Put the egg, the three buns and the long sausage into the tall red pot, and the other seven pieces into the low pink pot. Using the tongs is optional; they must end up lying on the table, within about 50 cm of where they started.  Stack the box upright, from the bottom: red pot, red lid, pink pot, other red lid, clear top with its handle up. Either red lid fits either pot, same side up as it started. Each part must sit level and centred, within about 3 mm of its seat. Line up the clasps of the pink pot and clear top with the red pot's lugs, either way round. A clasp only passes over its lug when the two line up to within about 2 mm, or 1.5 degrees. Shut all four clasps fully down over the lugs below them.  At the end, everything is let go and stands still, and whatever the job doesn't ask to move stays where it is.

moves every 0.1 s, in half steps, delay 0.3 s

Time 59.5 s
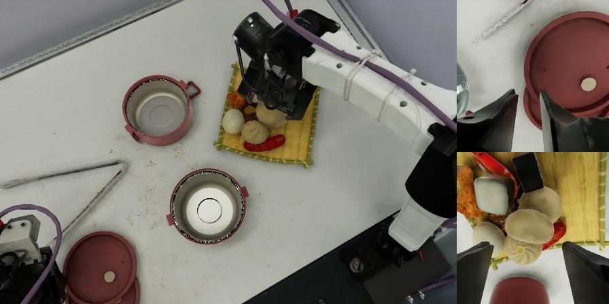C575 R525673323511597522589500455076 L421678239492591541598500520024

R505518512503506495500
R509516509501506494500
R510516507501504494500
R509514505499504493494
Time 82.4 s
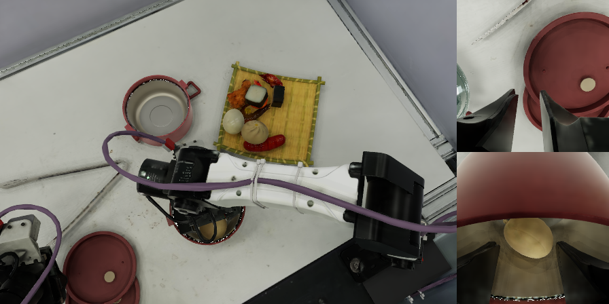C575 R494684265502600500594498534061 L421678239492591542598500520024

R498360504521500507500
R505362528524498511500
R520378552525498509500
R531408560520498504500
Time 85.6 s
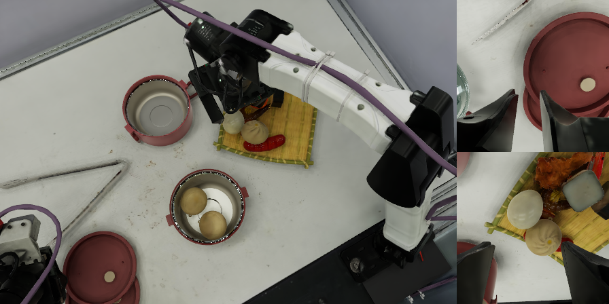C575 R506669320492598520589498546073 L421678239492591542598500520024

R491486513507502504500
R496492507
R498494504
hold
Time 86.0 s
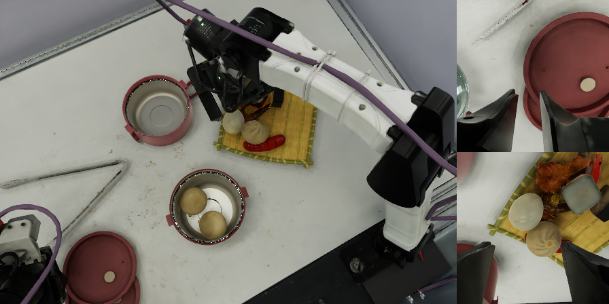C575 R505668321490597522589498546073 L421678239492591542598500520024

hold
hold
hold
hold
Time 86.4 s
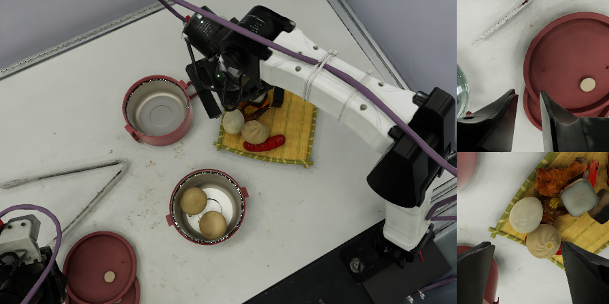C575 R505667322490596524589498546073 L421678239492591542598500520024

R500522496498498499494
R498544495498496499494
R497566494498492499494
R499584490498490499500
R497580494500490500500
R493572496501492503500
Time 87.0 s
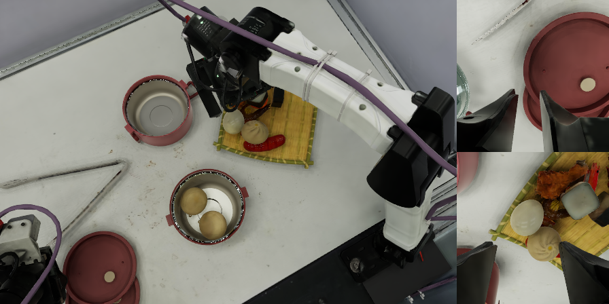C575 R504669322489596524589498546068 L421678239492591542598500520024

R491562500501494503500
R492562498501494503500
R496550495
R499538493497494501500
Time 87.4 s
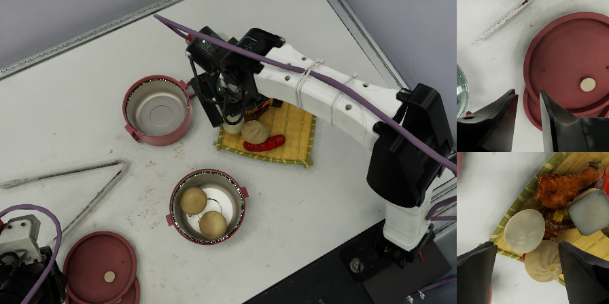C575 R505680322490597524588498547067 L421678239492591542598500520024

R500524491
R500520491496496498500
R504520489495496497500
R507520488495496497500
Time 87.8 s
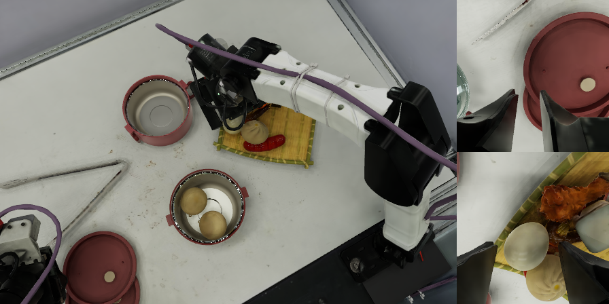C575 R504684322488596525588498548067 L421678239492591542598500520024

R507518488495496497494
R504512489496496498494
R499506493497498501488
R497500496499498502488
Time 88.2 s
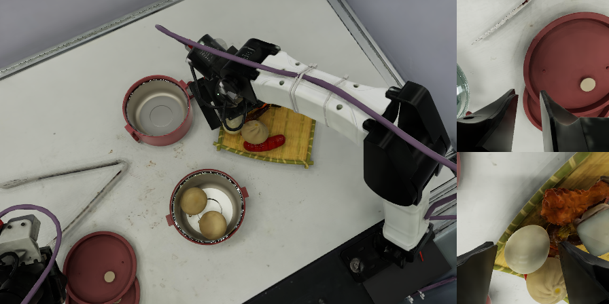C575 R504685322488596525588498548066 L421678239492591542598500520024

R497500496499498502488
R498498499500500500488
R498498499500500500488
R498498499500500500494
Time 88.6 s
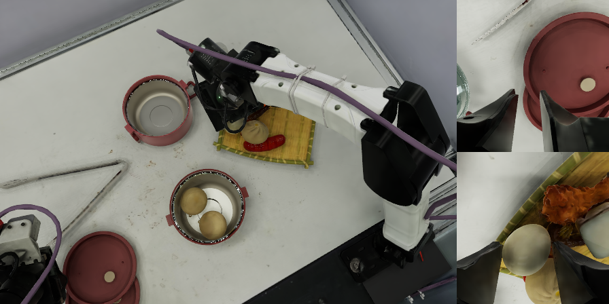C575 R505687321488597523587498549052 L421678239492591542598500520024

R498498499500500500494
R500466500500500500494
R500436500500500500504
R499398490501492498500
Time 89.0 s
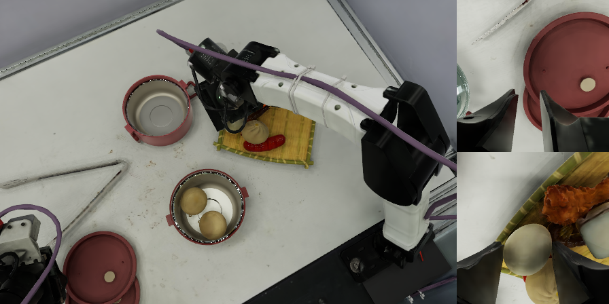C575 R505687321488597523587498550050 L421678239492591542598500520024

R497368485502482496500
R499376465501468494500
R504396450501458489500
R513418439501450485500
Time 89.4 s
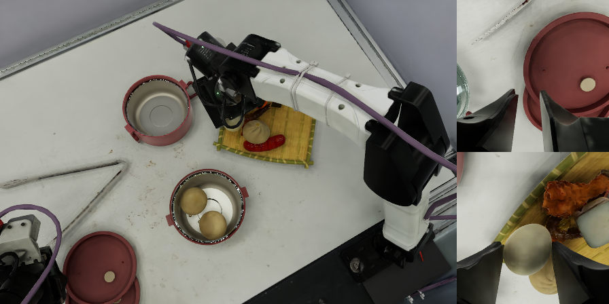C575 R504681321488597523586498551050 L421678239492591542598500520024

R514424437501448485500
R508416443504446489500
R505410448507446492500
R505414448506446494500
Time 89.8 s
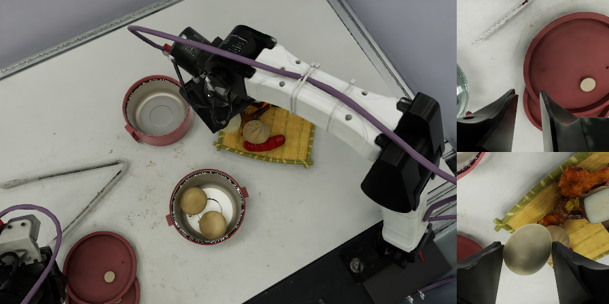C575 R501670315489597520574494567050 L421678239492591542598500520024

R508418447506446494500
R508428447506446494500
R507436449506446494500
R507446449506446494500
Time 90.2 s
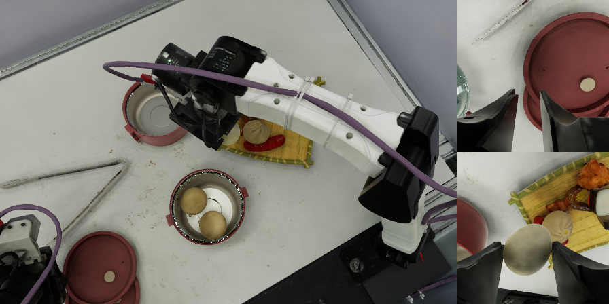C575 R500664306490598517553490584050 L421678239492591542598500520024

R504450450506446494500
R503452452506446494500
R503454452505446496500
R503456452505446496500
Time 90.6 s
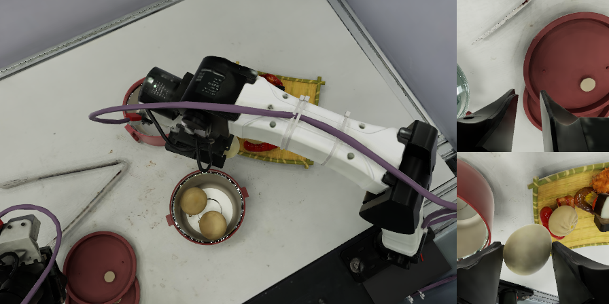C575 R499661298492599515528488595050 L421678239492591542598500520024

R504456455506446497500
R505460453505446496500
R508466452506448494500
R513470468505462496500
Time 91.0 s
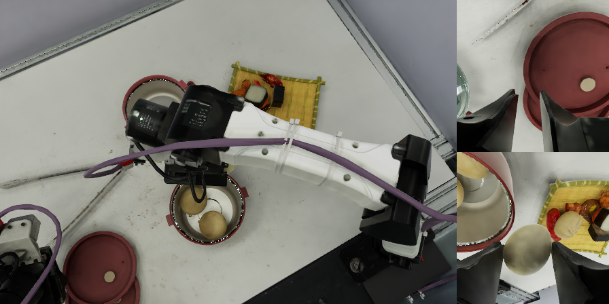C575 R497661290493599513501487599050 L421678239492591542598500520024

R514476474503466495500
R516478479503470495500
R517478477503470495500
R516478479505476496500
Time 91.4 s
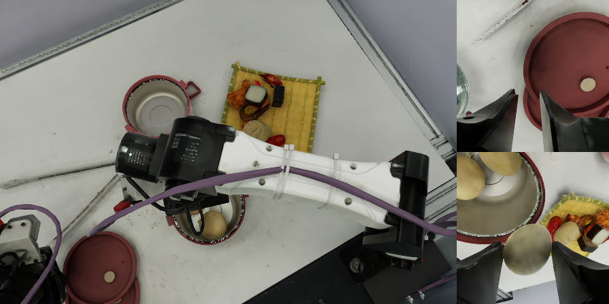C575 R495660282493599512476487596050 L421678239492591542598500520024

R518478480504478497500
R517476486504482497500
R517476489504482497500
R513474489503482499500
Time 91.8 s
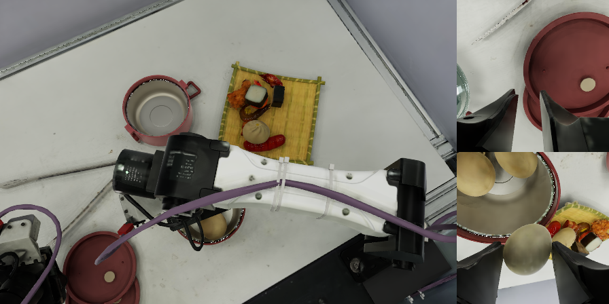C575 R495661278494599511463487592050 L421678239492591542598500520024

R514476487504482497500
R516476491503488499500
R518476496503492499500
R520476502
